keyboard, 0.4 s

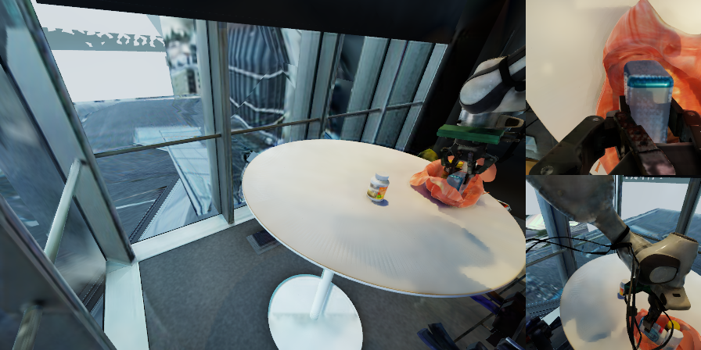R 648 342 595, 6 99 -12, -51 14 85, 37. Camera 427, 1 50 87, 100 -2 0

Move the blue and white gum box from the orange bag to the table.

> a1 r23 w2 x37
